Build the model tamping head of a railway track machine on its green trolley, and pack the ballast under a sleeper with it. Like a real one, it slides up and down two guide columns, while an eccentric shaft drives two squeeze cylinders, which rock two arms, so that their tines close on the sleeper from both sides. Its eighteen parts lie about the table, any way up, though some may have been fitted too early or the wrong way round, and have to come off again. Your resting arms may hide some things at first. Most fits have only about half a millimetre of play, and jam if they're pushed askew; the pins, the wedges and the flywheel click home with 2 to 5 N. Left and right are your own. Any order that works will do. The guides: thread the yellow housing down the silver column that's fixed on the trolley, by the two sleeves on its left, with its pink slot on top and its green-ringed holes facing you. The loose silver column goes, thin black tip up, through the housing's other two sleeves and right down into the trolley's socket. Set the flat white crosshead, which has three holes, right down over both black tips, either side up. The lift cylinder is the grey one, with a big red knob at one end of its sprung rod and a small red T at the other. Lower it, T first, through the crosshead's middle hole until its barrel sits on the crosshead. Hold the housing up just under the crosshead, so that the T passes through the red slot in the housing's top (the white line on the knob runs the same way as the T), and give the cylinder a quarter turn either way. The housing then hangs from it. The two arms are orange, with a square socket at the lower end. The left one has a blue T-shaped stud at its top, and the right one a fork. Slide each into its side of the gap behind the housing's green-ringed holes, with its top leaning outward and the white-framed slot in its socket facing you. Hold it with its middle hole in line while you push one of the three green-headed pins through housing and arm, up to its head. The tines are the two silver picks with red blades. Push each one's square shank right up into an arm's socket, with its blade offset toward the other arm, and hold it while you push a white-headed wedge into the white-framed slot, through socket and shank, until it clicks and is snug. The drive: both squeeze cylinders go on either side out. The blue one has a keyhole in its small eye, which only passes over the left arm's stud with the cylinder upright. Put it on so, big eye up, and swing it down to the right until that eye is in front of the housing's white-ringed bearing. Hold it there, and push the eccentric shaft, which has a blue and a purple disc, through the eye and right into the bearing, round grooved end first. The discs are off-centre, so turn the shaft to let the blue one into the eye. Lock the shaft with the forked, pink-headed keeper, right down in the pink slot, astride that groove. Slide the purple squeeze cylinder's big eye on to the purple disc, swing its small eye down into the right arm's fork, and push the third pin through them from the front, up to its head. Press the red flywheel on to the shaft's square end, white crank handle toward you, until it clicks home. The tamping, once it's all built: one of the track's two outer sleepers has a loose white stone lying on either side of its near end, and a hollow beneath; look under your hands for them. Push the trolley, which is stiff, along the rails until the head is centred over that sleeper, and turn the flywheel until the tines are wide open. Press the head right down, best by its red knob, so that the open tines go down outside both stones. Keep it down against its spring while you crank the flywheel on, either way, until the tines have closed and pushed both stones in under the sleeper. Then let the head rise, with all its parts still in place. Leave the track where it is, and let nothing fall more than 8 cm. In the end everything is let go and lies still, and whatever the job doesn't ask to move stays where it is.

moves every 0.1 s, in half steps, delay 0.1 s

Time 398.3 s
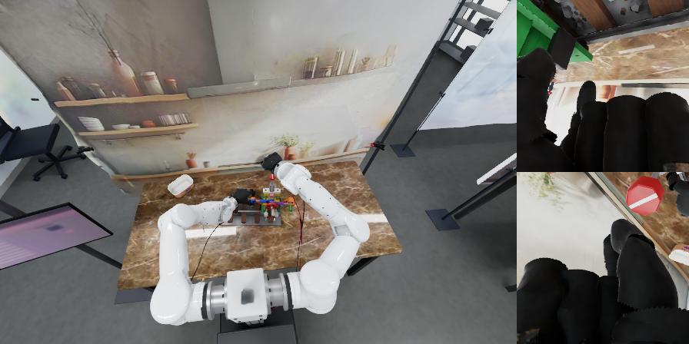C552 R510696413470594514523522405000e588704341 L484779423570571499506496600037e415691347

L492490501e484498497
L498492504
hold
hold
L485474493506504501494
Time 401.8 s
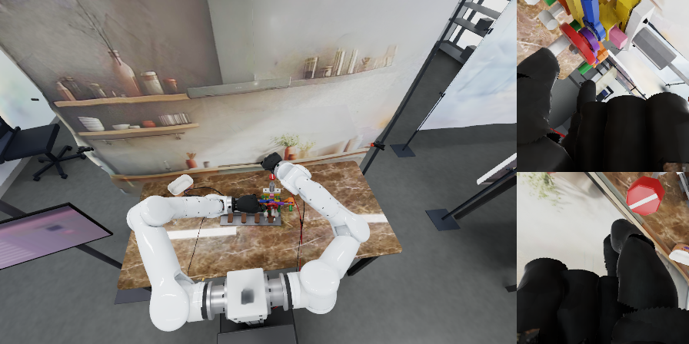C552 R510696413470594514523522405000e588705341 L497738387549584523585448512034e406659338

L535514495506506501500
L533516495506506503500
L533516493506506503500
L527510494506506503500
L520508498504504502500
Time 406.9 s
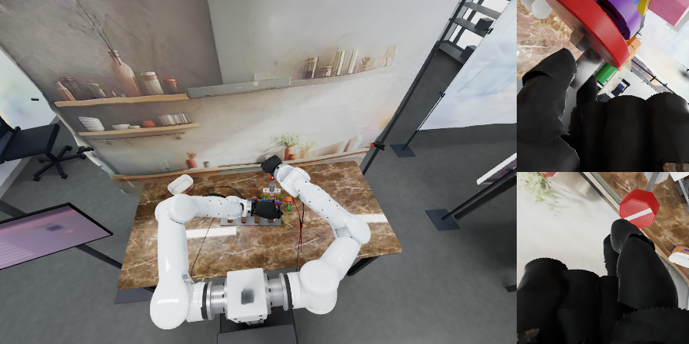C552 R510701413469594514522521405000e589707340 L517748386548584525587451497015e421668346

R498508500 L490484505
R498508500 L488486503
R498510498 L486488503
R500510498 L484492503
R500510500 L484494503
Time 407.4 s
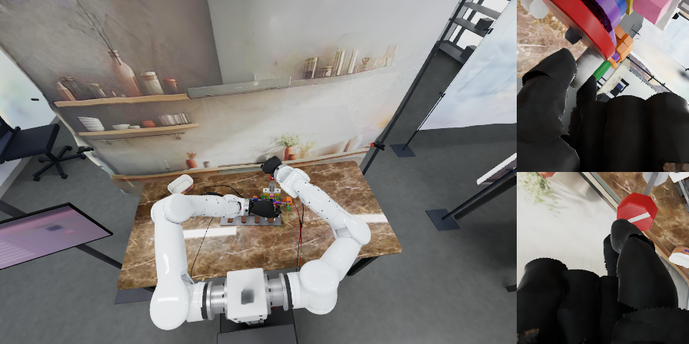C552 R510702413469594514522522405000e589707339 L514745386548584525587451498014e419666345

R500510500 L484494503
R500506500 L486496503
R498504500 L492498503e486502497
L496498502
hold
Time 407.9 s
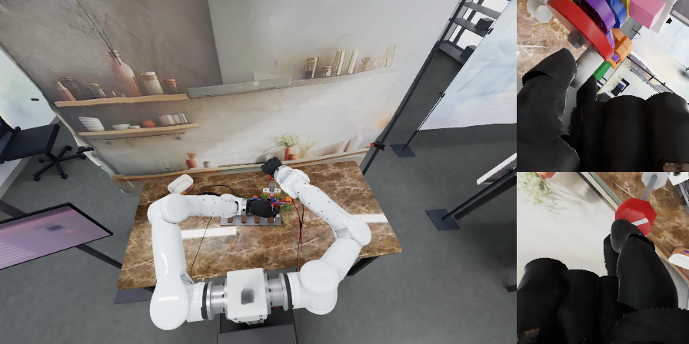C552 R510703413469594514522522405000e589708339 L512745386548584525587451497014e417665344

hold
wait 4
R500504498502502500500
R502508498
R500522498 L500510502
R502532500 L500522502
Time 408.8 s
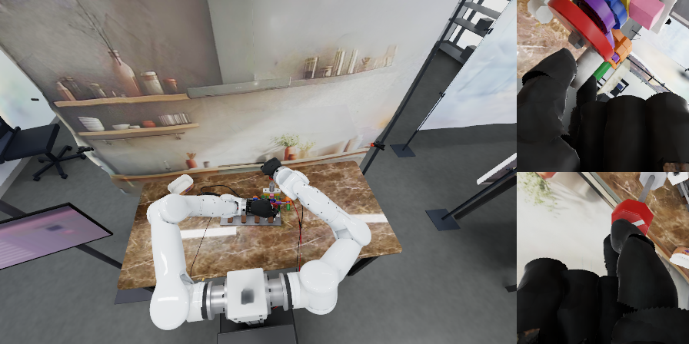C552 R510704413469594515521523405000e590708338 L512745386548584526587451498014e416666344

R502540498 L500536502
R502544498 L498542500
R502532498 L498528500
R500528498 L498524500
R500528498 L498524500
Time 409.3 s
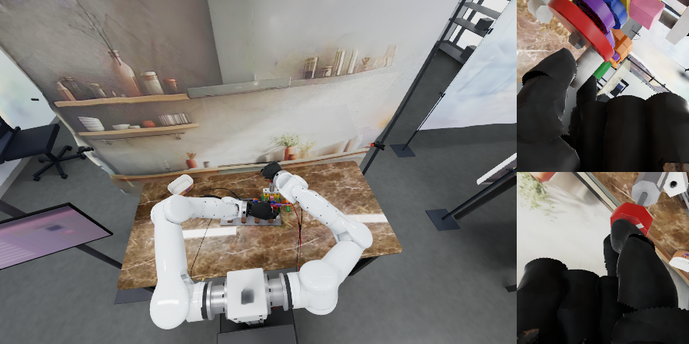C552 R510711413469594516521523405000e591711336 L512751386548584526587450498014e417670346

R502530496 L498526500
R502526496 L498522500
R502524498 L500518500
R502524498 L498518500
R502522498 L498516500
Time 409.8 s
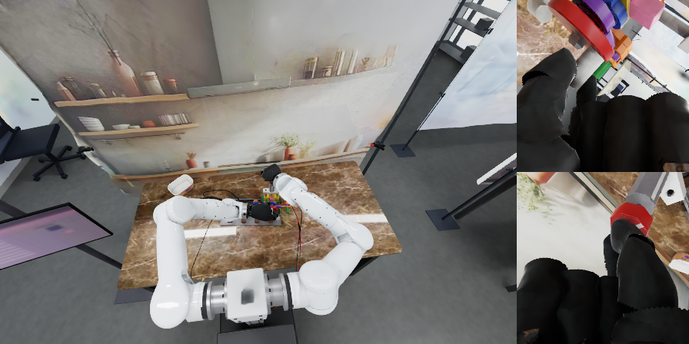C552 R510715413469594516521524405000e592712334 L512755386548584526587450498014e418673346

R502522496 L498514500
R500518496 L500508500
R500516498 L500504500
R502514498
R502514498
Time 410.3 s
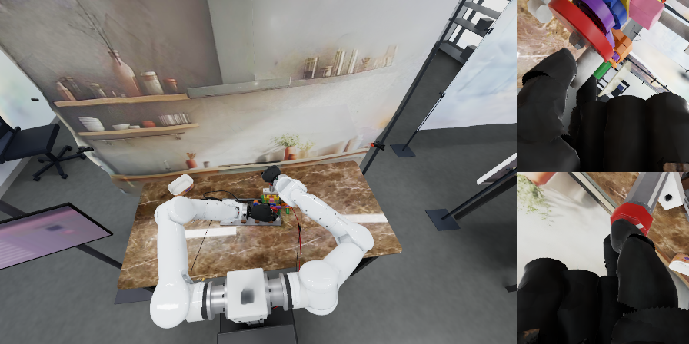C552 R510717413469594516521524405000e592713333 L512757386548584526587451498014e418674347

R502512498
R502512496
R502512496
R502510498
R502510498
R502510498
R500514498 L500502500
R500516498
R502516498 L492504501
R502516496 L486506503
R502516496 L482510502
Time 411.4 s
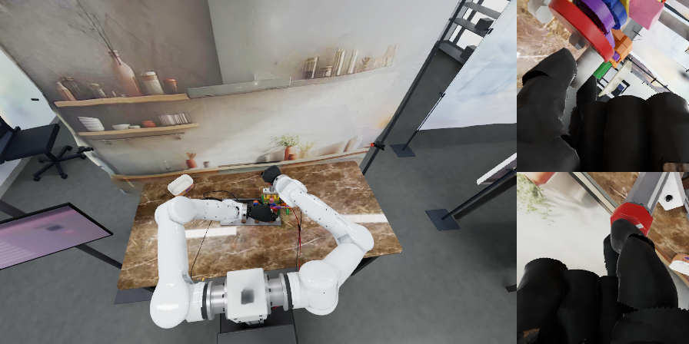C552 R510717413469593517521524405000e592713333 L511757386548584526587451497014e418675347

R502516496 L480514502
R502516496 L480518502
R502516496 L482520502
R502516496 L486524501
R502516496 L488526501
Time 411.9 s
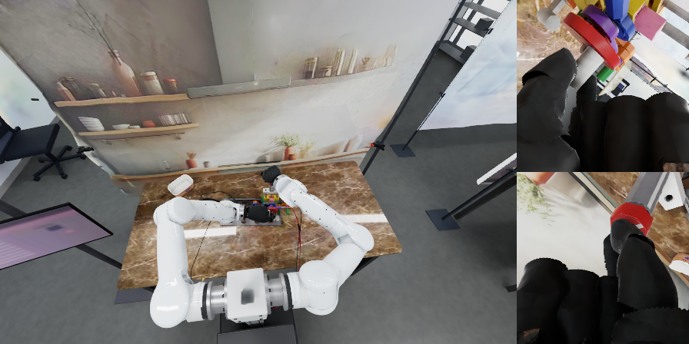C552 R510717413469593517521524405000e592713333 L508760386549583526587450497014e417676347

R502516496 L492528501
R502516496 L498524500
R502516496 L502522500
R502516496 L504520500
R502516496 L508520501
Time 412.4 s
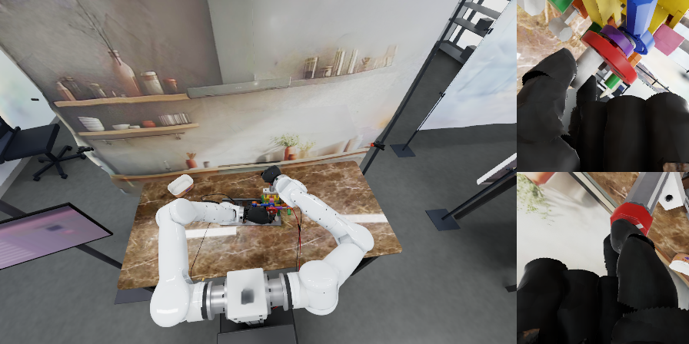C552 R510717413469593517521524405000e592713333 L507765387548584526587451498014e418680348

R502516496 L510518499
R502516496 L514514499
R502516496 L516514499
R502516496 L516510499
R502516496 L516506499
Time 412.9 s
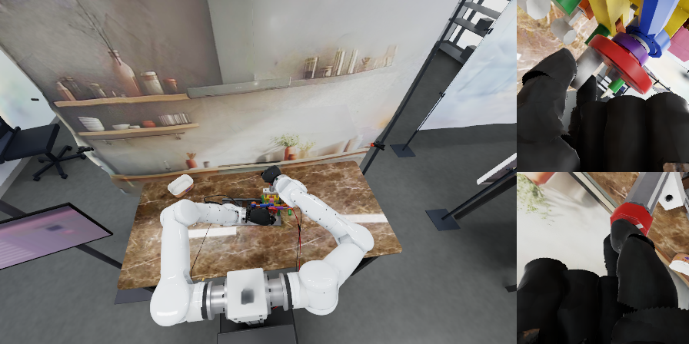C552 R510717413469593517521524405000e592713333 L510768387548584526587451497014e420683348

R502516496 L514504499
R502516496 L514502499
R502516496 L514500499
R502516496 L514500499
R502516496 L508500499
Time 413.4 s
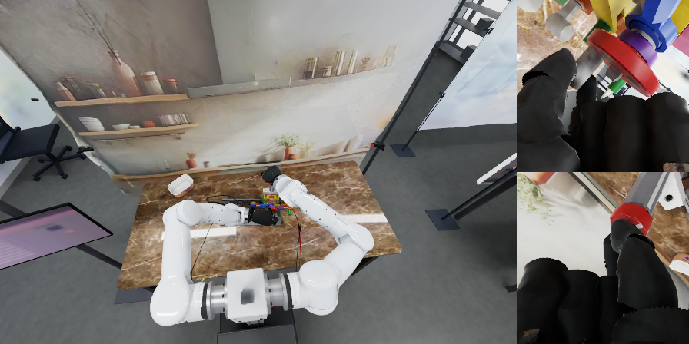C552 R510717413469593517521524405000e592713333 L513769387548584526587451497014e422684349

R502516496 L504500498
R502516496
R502516496
R502516496
R502516496
R502516496
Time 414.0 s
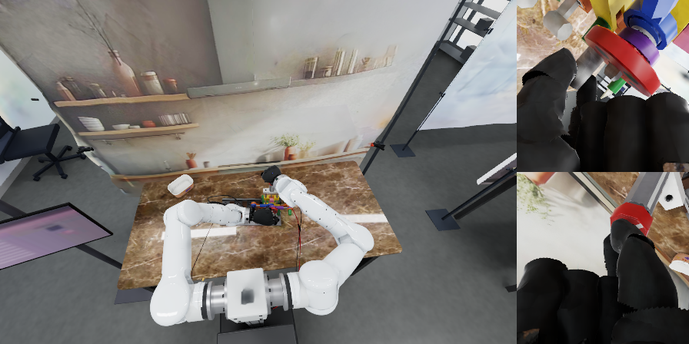C552 R510717413469593517521524405000e592713333 L514769387548584526587451498014e423684349

R502516496
R502516496 L500500500500500500520
R502516496 L500500500500500500520
R502516496 L500500500500500500516
R502516496
R502516496
R502516496
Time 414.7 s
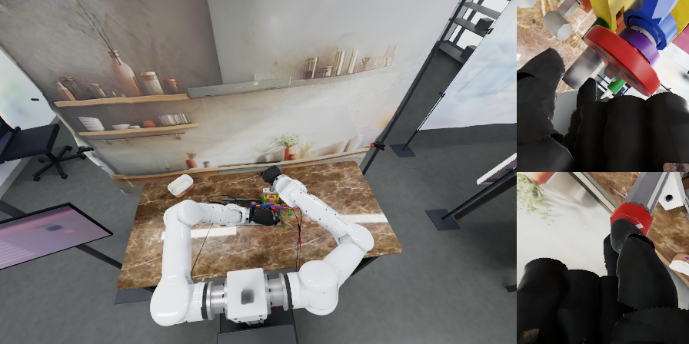C552 R510717413469593517521524405000e592713333 L514769387548584526587451498028e422684349

R502516496
R502516496
R502516496
R502516496
R502516496 L499500470
R502516496 L497500440
R502516496 L494500451
R502516496 L471492465
R502516496 L451484467
R502516496 L451486469
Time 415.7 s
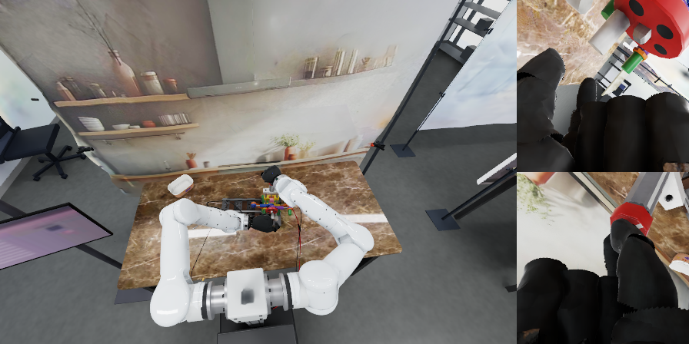C552 R510717413469593517521524405000e592713333 L512768376549584526587450498028e419680348

R502506496 L448484475
R502496496 L438480476
R502490496 L436480478e444474477
R502480498 L438480478e442476475
R502474500 L434478478
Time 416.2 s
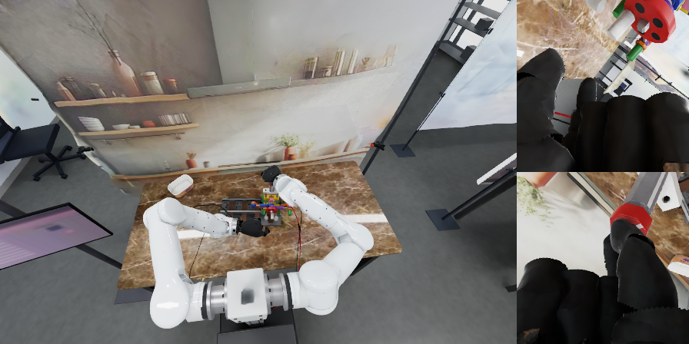C552 R510716413469594515521522405000e592712334 L498763369548584525587451497028e408673344

R500476502498500500500 L438478478
R500476500 L438478478
R500474500 L436478476
R502474500 L438480478
R502472500 L465488491
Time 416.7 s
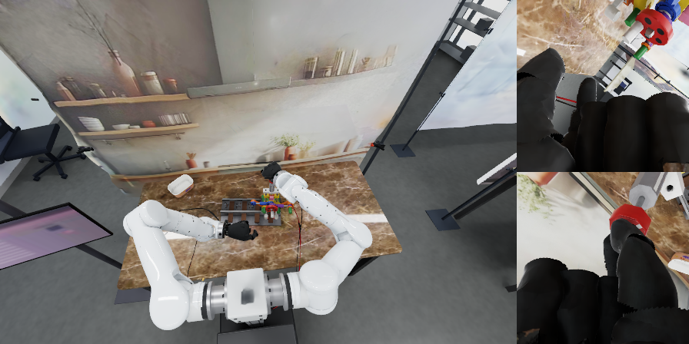C552 R510711413470594514521521405000e591710336 L483758363548584525587451497028e398667337

R502468500 L488496499e485498489
R506454499 L498498502e490502495
R510448495
R510452497
R510460497
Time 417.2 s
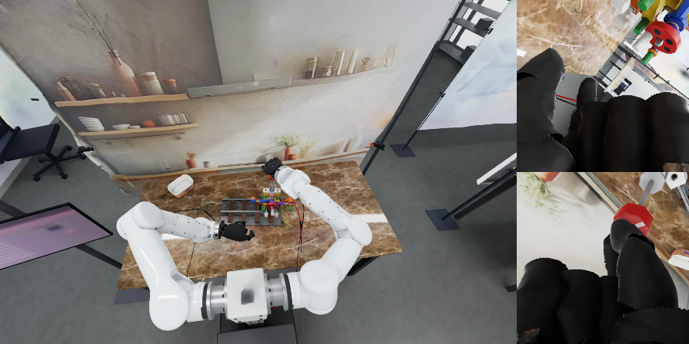C552 R511702412470594514521521405000e590707338 L481757362548584526587451498028e394666335

R508468497
R508472497
R508476499
R508480499
R506480499
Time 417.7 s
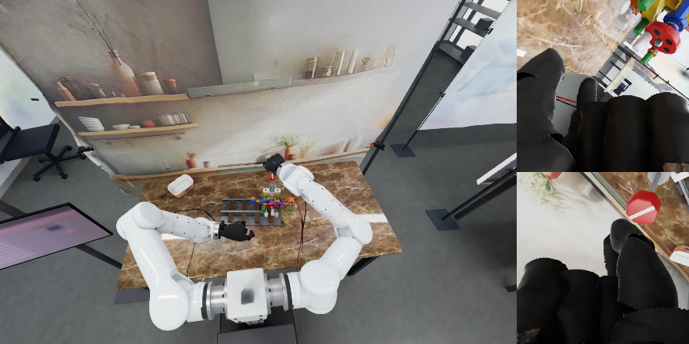C552 R513696411470594514521521405000e590704339 L480757362548584526587451498028e394666335

R506482499
R506482499
R504486498
R502490498
R502494500
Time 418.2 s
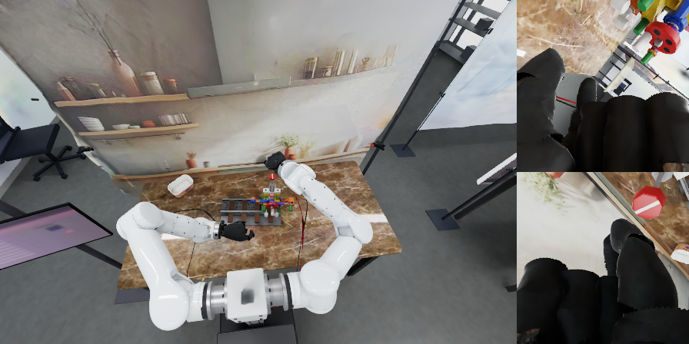C552 R514693411470594514521521405000e590703340 L480757362548584526587451498028e394666335

hold
hold
hold
hold
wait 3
L513510511514496501471
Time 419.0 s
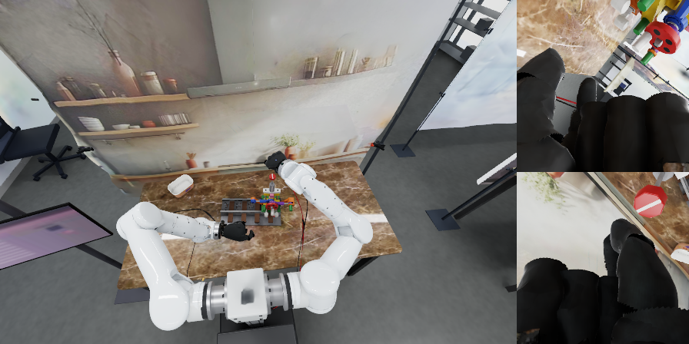C552 R514692411470594514521521405000e590703340 L480757362548584526587451498028e395666335

L528520525528490503471
L538528524532490503495
L540530522532492503500
L538530524532492503500
L538530524532492505500e536540525
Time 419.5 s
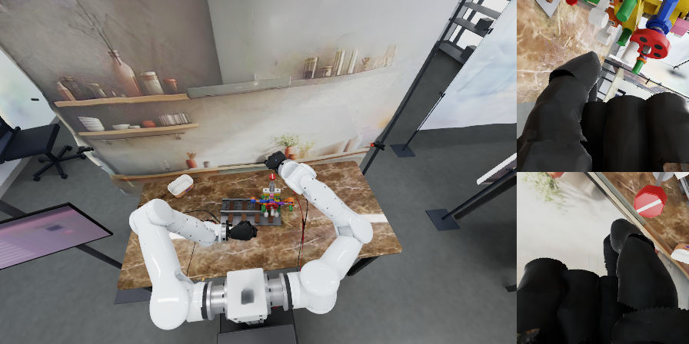C552 R514692411470594514521521405000e590703340 L487761370543574551588454493000e403670340

L536534521532492505500e534546523
L538528527532490501500
L540530524530492503500
L540530524530492503500
L525520514518494502500e498550504
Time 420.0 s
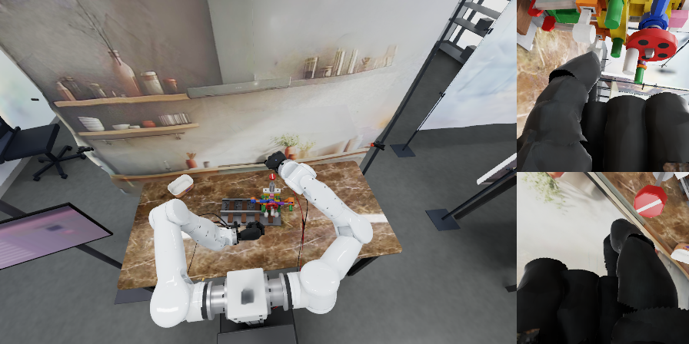C552 R514692411470594514521521405000e590703340 L496768377535556575591461487000e413680346

L521518512514494501500e496548502
L520516520520492500500
L525520516520494500500
L516516505510498501500e486544495
L512512505508498501500e469546489
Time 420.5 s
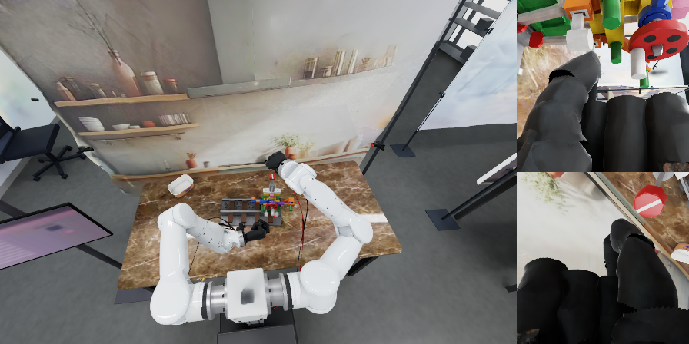C552 R514692411470594514521521405000e590703340 L502772381531543585592465484000e415690347

L507510511508494499500
L511512509508494499500
L514512505508498501500e487540491
L514510505508498501500e481544486
L507510509508494499500
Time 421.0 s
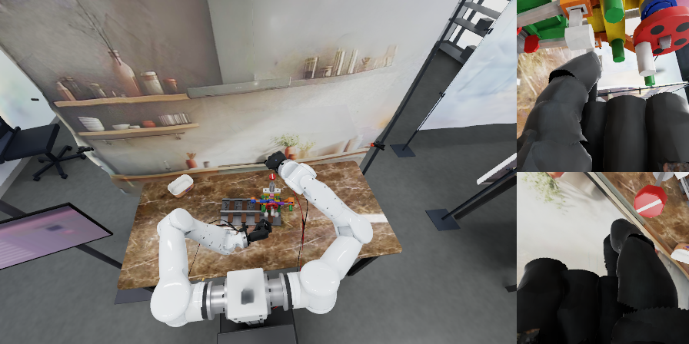C552 R514692411470594514521521405000e590703340 L504773383529536589593467483000e411699346

L507508507506496501500
L506508501
L504504500e492514495
L502504498e491514493
hold
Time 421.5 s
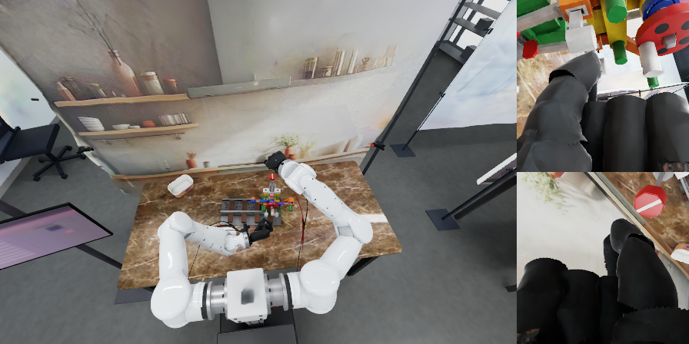C552 R514692411470594514521521405000e590703340 L506774385527532591593468484000e410703344

hold
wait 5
L501502506
L501504512
L501502512
L503502508500500498500e487520491
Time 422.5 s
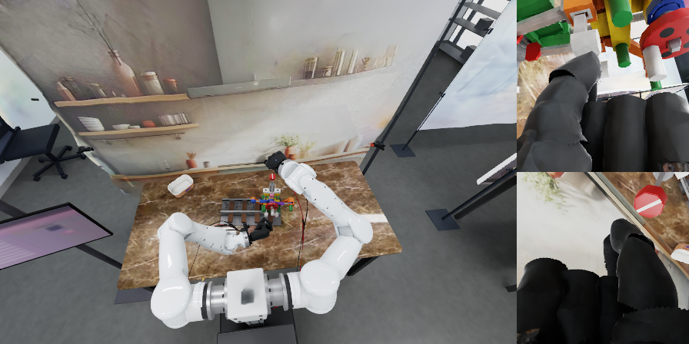C552 R514692411470594514521521405000e590703340 L505775386527533591593468484000e410705344

L503502510e485524489
L499502512
L499500510
L501500508
L501500508e491512493
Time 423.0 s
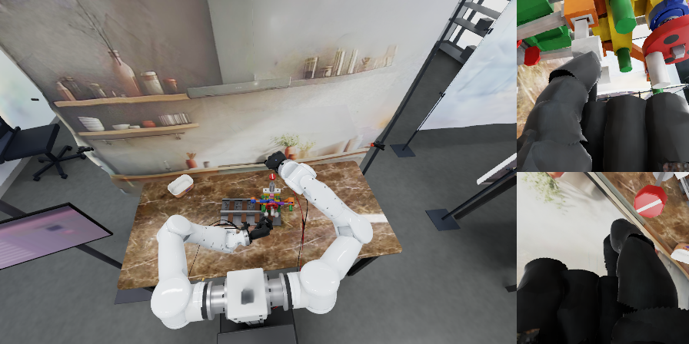C552 R514692411470594514521521405000e590703340 L506776388527532591593467484000e408708343

L503498506e489516491
L499500508
L499500508
L497500510
L497500508
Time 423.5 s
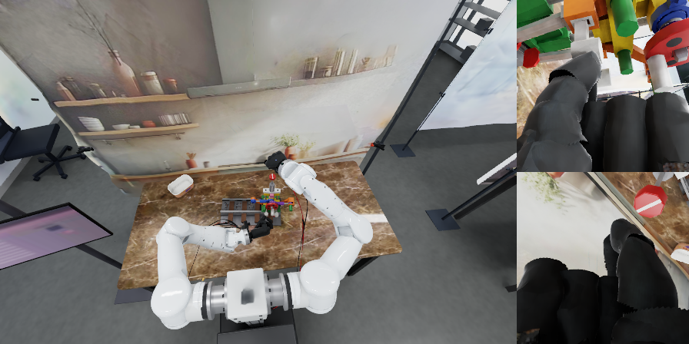C552 R514692411470594514521521405000e590703340 L506776389528532590593467483000e407709341

L500500500500500500500
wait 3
L509500485
L521500468
L539502469
L544502482
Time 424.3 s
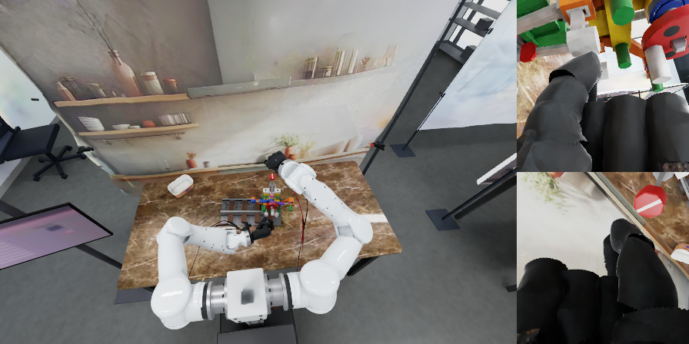C552 R514692411470594514521521405000e590703340 L508776386527532591593467484000e408710342

L541498496e520518500
L532498499e516518499
L522498498
L518498502
L516500505
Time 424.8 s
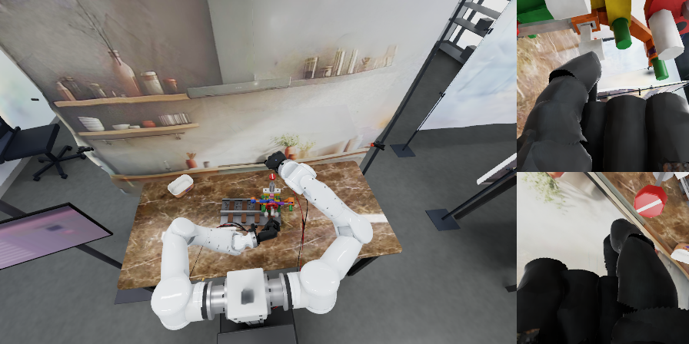C552 R514692411470594514521521405000e590703340 L516775385528532590593467483000e412713342

L518500504
L518500504
L518500504
L516500503
L510500501
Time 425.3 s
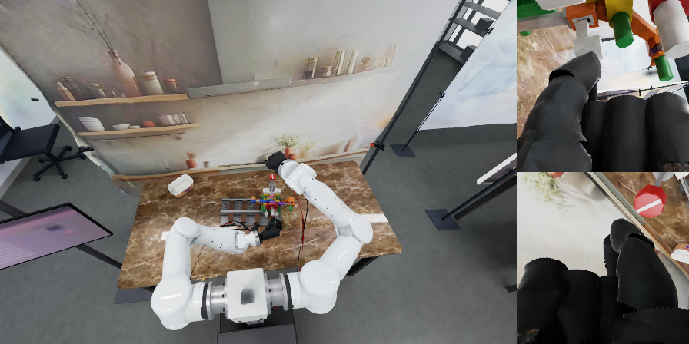C552 R514692411470594514521521405000e590703340 L519775387528532591593467483000e415714343

L506500501
hold
hold
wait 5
L500498502500498500500
L501498506
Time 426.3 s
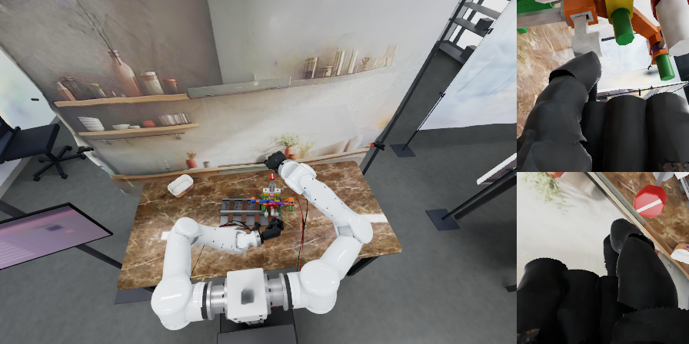C552 R514692411470594514521521405000e590703340 L520775387528532590593467483000e416714343

L501498508
L501500508
L499500508
L499498506
L499498506
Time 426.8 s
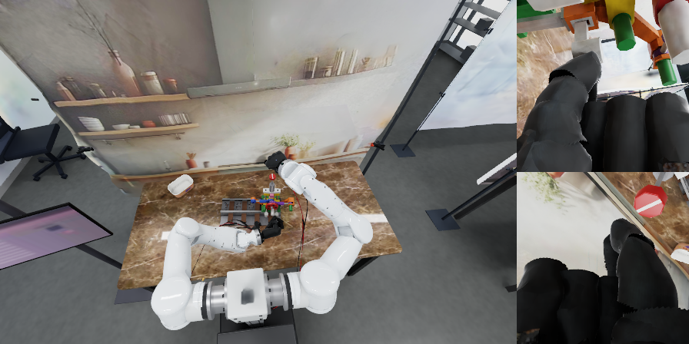C552 R514692411470594514521521405000e590703340 L521775389527533591593467484000e416714343

L499498508
L499498510
L499498510
L499498508
L497498508
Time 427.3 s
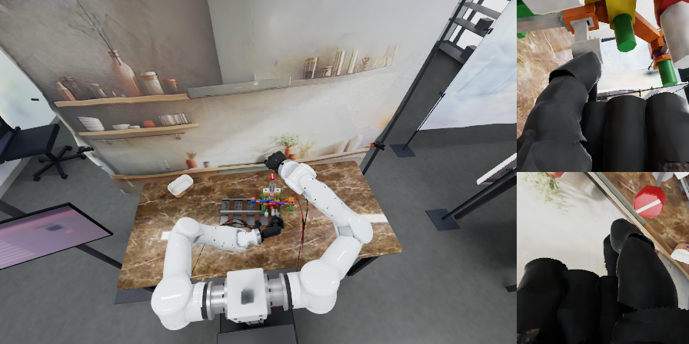C552 R514692411470594514521521405000e590703340 L521775389528533590593467483000e416714343

L500500500500500500500
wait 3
L499500492
L499500486
L500502482
L497502484
L498504482
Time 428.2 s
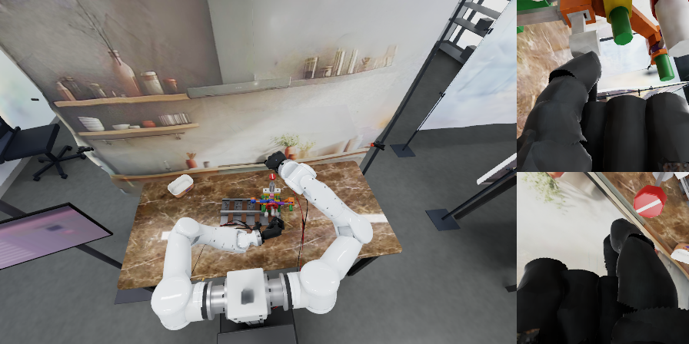C552 R514692411470594514521521405000e590703340 L522775387528532590593467483000e416714343

L498504482
L497504484
L497502492
L496502496
L496502498
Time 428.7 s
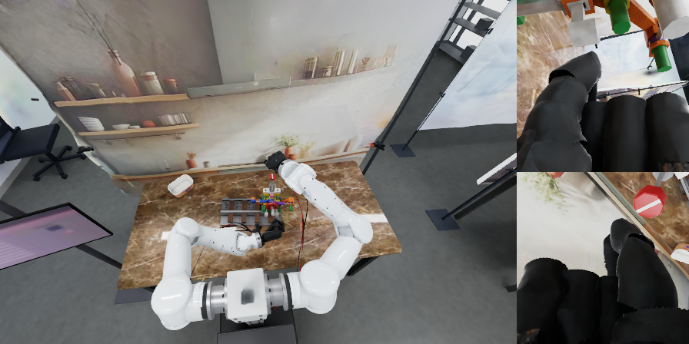C552 R514692411470594514521521405000e590703340 L522775384528533590593467483000e415714343

hold
hold
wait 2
R500500500498500500540 L475498484500500500540
R500500500498500500540 L453494466500500500540
R498498500500498500531 L460496472500500502532
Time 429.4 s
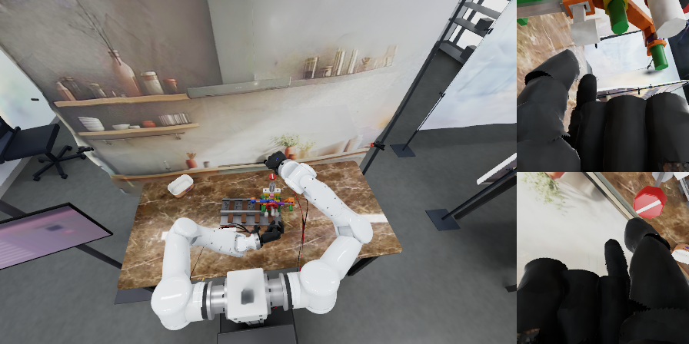C552 R514692411470594514521521404024e590703340 L518775382528532590593467483024e413713342

R498500498500498500510 L462492475500500500510
R500500500500500500505 L458488474500500500505
L456494472
L475494484
L479496488
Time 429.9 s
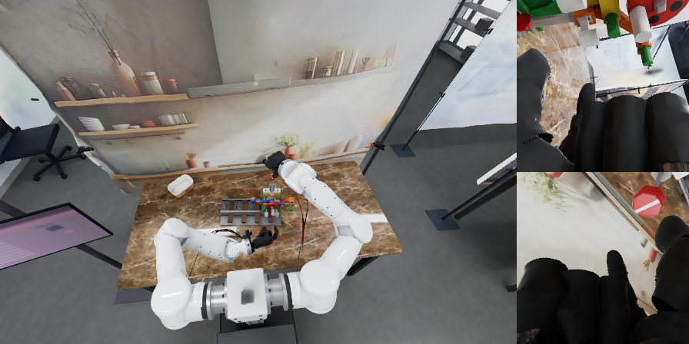C552 R514692411470594513522520405043e589703340 L509774375528533590593467483043e404710340

L479494488
L477494488e473500486
L483494490e477502488
L487496493
L491496491
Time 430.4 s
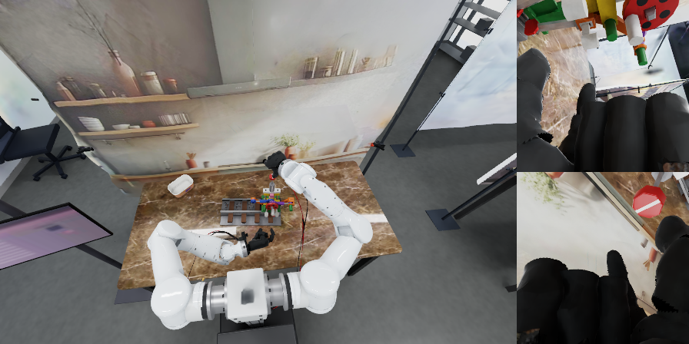C552 R514692411470594513522520405044e589703340 L504772372527533590593468483043e399710338

L489498491
L487498491
L489498493
L494498497
hold
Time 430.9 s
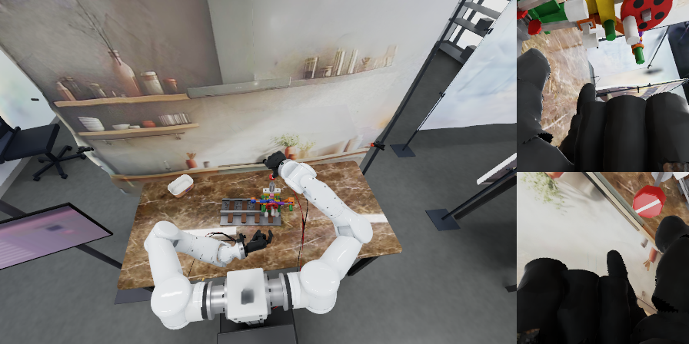C552 R514692411470594513522521405044e589703340 L501772370528533590593468483043e396709336

hold
hold
hold
hold
hold
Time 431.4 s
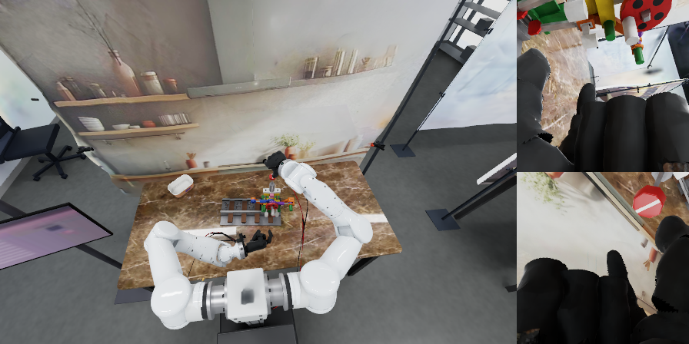C552 R514692411470594513522521405044e589703340 L501772370528533590593467483043e396709336

hold
hold
hold
hold
hold
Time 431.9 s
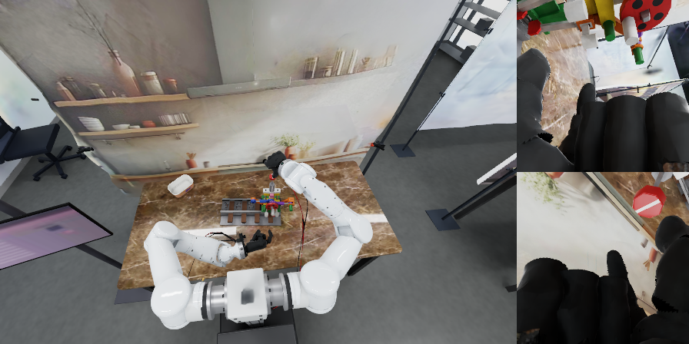C552 R514692411470594513522521405044e589703340 L501772370528533590593467483043e396709336

hold
hold
hold
hold
hold
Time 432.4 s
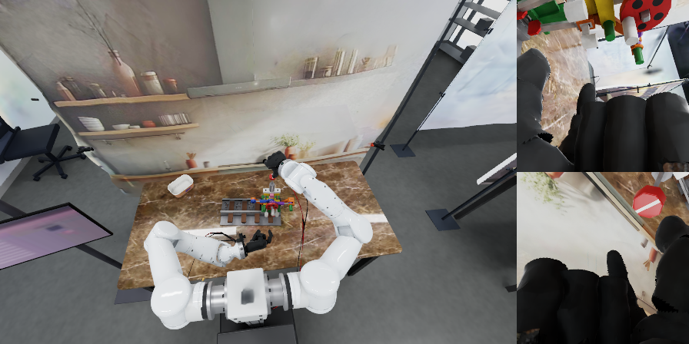C552 R514692411470594513522521405044e589703340 L501772370528533590593467483043e396709336

done
